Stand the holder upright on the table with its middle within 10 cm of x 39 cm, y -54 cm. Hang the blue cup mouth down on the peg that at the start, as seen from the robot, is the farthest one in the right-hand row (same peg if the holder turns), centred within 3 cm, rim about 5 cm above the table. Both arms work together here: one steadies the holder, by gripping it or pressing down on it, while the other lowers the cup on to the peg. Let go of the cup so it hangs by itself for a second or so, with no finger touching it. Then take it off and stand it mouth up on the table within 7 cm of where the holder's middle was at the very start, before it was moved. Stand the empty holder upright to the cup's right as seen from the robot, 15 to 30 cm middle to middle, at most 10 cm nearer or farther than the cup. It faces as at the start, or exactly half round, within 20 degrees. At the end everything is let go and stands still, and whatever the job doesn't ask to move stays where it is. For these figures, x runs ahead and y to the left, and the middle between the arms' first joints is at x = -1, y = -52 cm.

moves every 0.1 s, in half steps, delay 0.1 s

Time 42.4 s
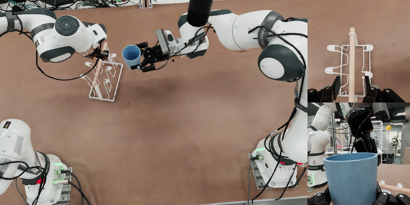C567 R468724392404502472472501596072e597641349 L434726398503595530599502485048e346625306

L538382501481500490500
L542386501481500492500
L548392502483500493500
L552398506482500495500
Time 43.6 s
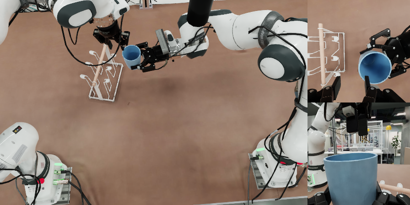C567 R468724392404502472472501596072e597641349 L461701392508600505598493484048e360625316

L494494524498498502500
L492498523
L490502523496496502500
L490502523
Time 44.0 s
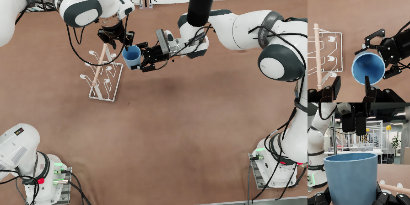C567 R468724392404502472472501596072e597641349 L465701392507600504598493484048e364625317

L488504523
L486504521
L484504521
L482502521
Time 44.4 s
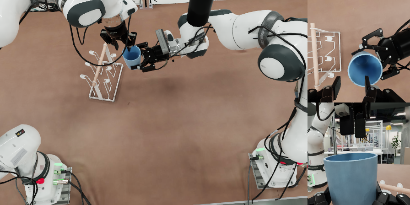C567 R468724392404502472472501596072e597641349 L466703392507600503598493484048e366625318

L480500522
L478500522
L478498524
L478498524
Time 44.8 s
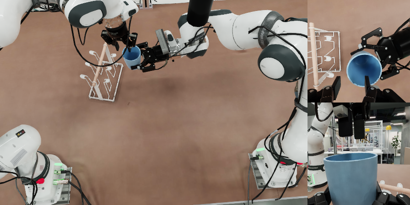C567 R468724392404502472472501596072e597642349 L467703392507600503598493483048e366625319

L478498524
L480498518
L485498511
L492500503
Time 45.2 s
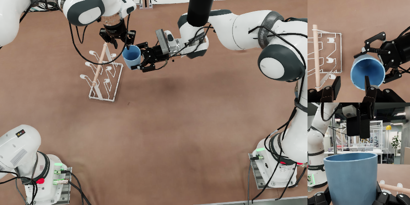C567 R468725392404502472472501596072e597642349 L465703395507600503599493486048e366625319

L494500500
L494500498
L496500498
hold
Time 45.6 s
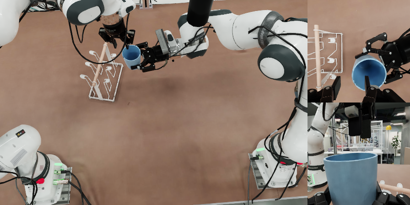C567 R468724392404502472472501596072e597642349 L464703395507600503599494486048e366625319

hold
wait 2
L500506498
L498514498
L498534498500502498500
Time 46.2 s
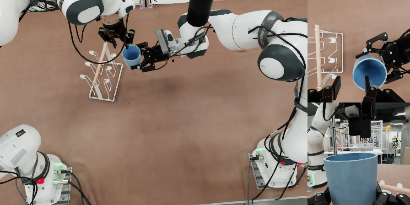C567 R468724392404502472472501596072e597642349 L464703395507600503599494486048e366625319

L498548498
L502550500
L506550502
L507546507
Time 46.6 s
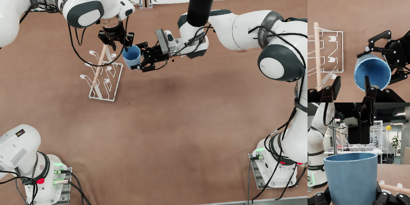C567 R468724392404502472472501596072e597642349 L463707394506600502599494486048e365625319

L509542507
L511540507
L514536505
L516534505502504496500
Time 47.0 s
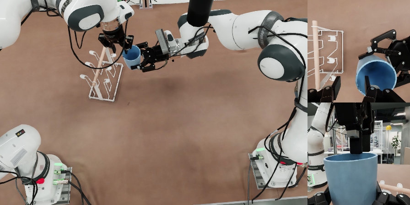C567 R468724392404502472472501596072e597642349 L462711394506600502599494487048e365626319

L516534505504504496500
L516532505504504496500
L516530505504504498500
L514526505
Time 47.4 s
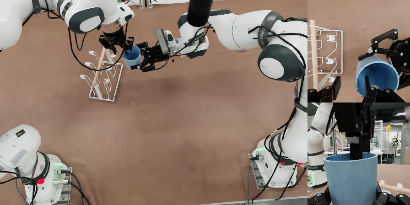C567 R468724392404502472472501596072e597642349 L462713394507600502599493487048e365626319

L516522505
L516518505504504498500
L515518507504504496460
L513516507504504496460
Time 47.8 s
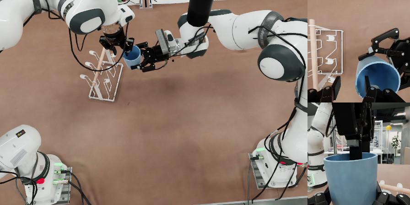C567 R468724392404502472472501596072e597642349 L463714394506600501599494487047e366626320

L513516507504504496460
L514516503502502498471
L508514501500502498487
L502510500498500498494
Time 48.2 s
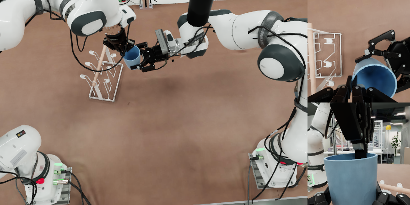C567 R467725392404502473473501596072e597642349 L464715395507600504599494484006e366626320

R502496500 L500506498496498498495
R500494500 L500504498498498498495
R500492498
R500490498
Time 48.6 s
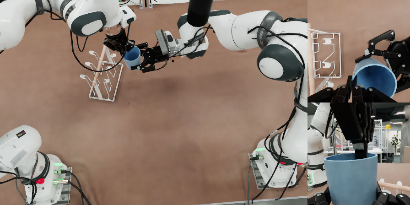C567 R468726392404503473473502596072e597642349 L464716395508600503598493484005e365627322

R500490498
R500488498
R500488498
R500488498
R500488498
R500488498
R500488498
R500490498
R500490498
R500490498
R500490496 L498502496
R498492496 L498502496
R498492496 L499502494
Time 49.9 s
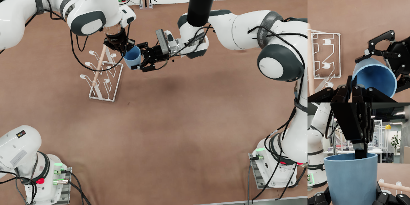C567 R468725393404503473473501596072e597642349 L465716396508600504598492484005e365627322

R499494494 L499504494
R499494494 L499504494
R499494494500498502517 L497504494
R499494494500498502517 L497504494
R502496496500498502517 L497506494
R508502499500500500512 L497504494
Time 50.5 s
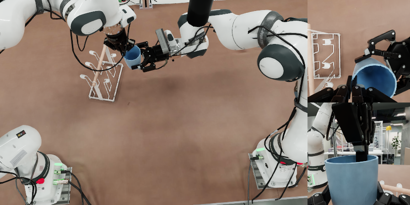C567 R467722392404500471471500596083e597642349 L464716396508600504599493485005e365627322

R529536514501504492500 L496496498
R548560522497506488500 L494488500
R570570528497506486500 L476478502
R590574531497506486500 L460472503
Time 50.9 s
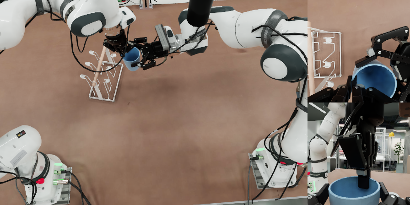C567 R467715391405496469470497595089e598640348 L464717395508600503599493485005e364627322

R598570532497506486500 L433466505498502500495
R600566530497506486500 L415464503
R588566523497506486500 L405468502496506502495
R577566516497506486500 L404472500496506502495
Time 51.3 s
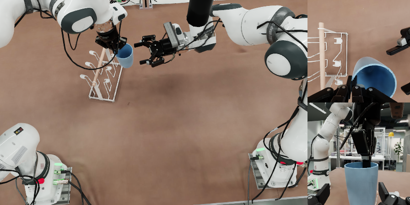C567 R477716395405496469469498595089e602638348 L455714397507600503599493487005e358627319

R559566511497506486500 L404478498498508500495
R548566508497506486500 L406482496498508500495
R538566507497506486500 L406484494496508500495e432508468
R534566507499506488500 L406486492496508500495
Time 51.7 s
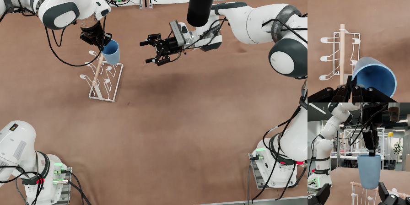C567 R482716397405497470470498595089e604637348 L440711399506600503599494488005e349627315

R532566507499506488500 L406488494496508500495
R531566509499506488500 L406490492496508500495
R529566508497506486500 L406494492496510500495
R529566508497506486500 L406494492496510500495
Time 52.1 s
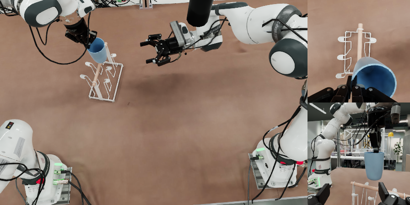C567 R483716396405497470470498595089e604637348 L425709400506600502599494488005e340629311

R525560510497506488500 L406496492496510500495
R515544507499504492500 L406496490496510500495
R503526506 L406498490496508500495
R496514504 L406500490496508500495
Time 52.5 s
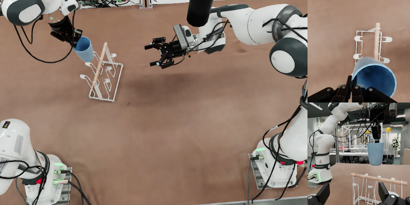C567 R487723397404501472472501596089e605637348 L410709402506600501599494488005e332632307

R492506503 L408504490498508500495
R490504503 L408506490498510502495
R490502503 L409508488496510502495
R490502503 L411510489496510502495
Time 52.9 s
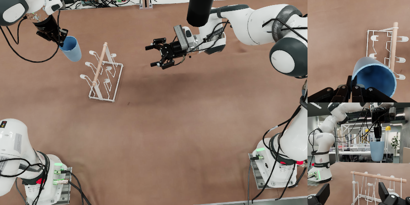C567 R487724397404502472472501596089e605637349 L396710403506600501599494488005e325635302

R490500503 L410516491496510502495
R492498503 L412524493496510500495
R494498501 L414536493496510500495
L418542491496508500495
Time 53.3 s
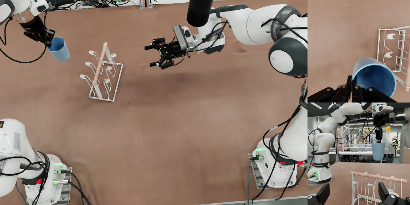C567 R486724397404501472472501596089e605637349 L381713404505600501599495488005e321637298

L428554492496508500495
L436562493496508500495
L452574494498510498495
L462580495498510498495
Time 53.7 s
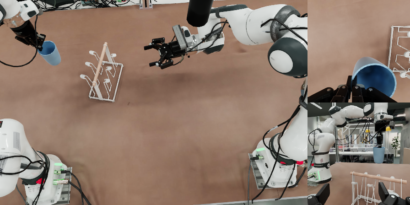C567 R486724397404501472472501596089e604638349 L369721404504600499599496488005e317640296

L474586494498508498495
L483590493500508498495
L491592493500508498495
L497594494500508498495
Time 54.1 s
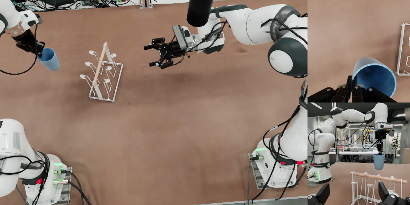C567 R486724397404501472472501596089e604638349 L364734404504600499599496488005e314643297

L502594496498508498495
L504592496498508500495
Re493498491 L506586499498506500495e503506532
Re493498491 L506578499
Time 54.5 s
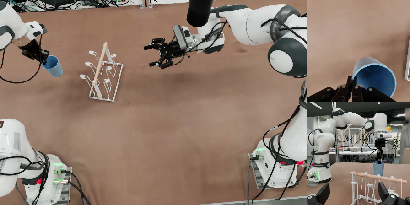C567 R486724397404501472472501596089e604638349 L363749404505600499599495486005e313645300

L502552498
R502496500 L498542500
R502492502 L498534500
R502490504 L498524500
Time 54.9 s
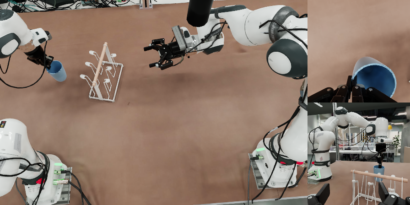C567 R486725397404503471471500596089e603638349 L364758404506600498599494484005e313647304

R502490504 L498524498
R500492502 L498524500
R500494502 L498518500
R498496500 L500518500
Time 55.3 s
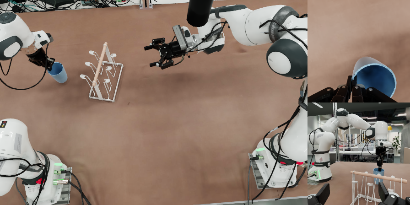C567 R486725397404502471471500596089e603638349 L363762404505600498599495484005e313648305

L500516500
L498516500
L498516500
L498518500
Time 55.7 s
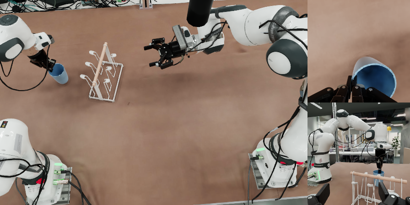C567 R486724397404501472472501596089e603638349 L364765404505600498599495484005e312649306

L498514500
L498510500
L496508500
L496504500
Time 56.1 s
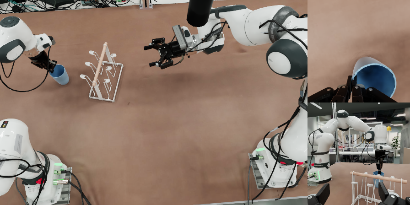C567 R486724397404501472472501596089e603638349 L364767404505600498599494484005e312650307

L496504500
L496504500
L496504500
L496504500
L496504500
L496504500
L496504500
L498504500500500500529
L498502500500500500529
L498500500500500500529
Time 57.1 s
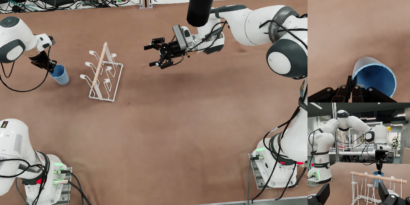C567 R486724397404501472472501596089e603638348 L364767404505600498599494484012e312650307

L500498498500500502516
L500482498
L500470498
L500444498
